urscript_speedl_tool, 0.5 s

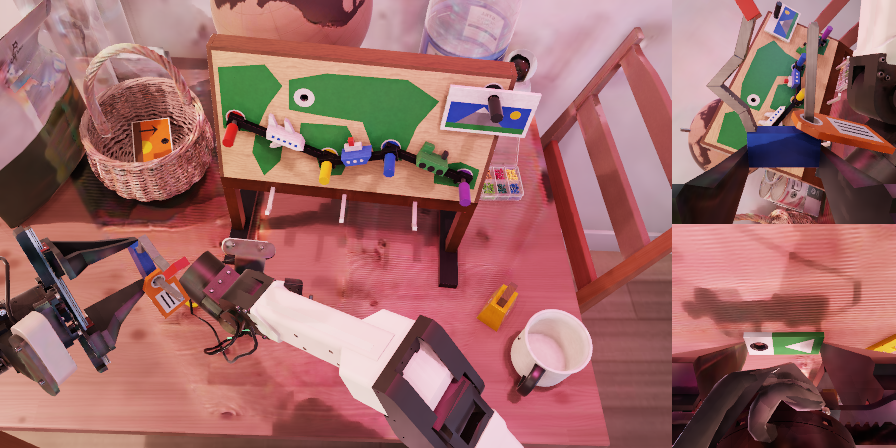R -91 836 383, 5 82 57, -100 0 10, 64. L -193 536 274, 75 12 65, 26 85 -47, 48. Camera 849, 3 85 52, 100 -3 0

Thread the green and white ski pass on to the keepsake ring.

speedl(in_tool([-0.020, 0.000, -0.029, 0.00, 0.00, 0.00]), a=5) # right
rq_move(185) # right
speedl(in_tool([0.000, 0.000, 0.000, 0.00, 0.00, 0.00]), a=5) # left
rq_move(239) # left
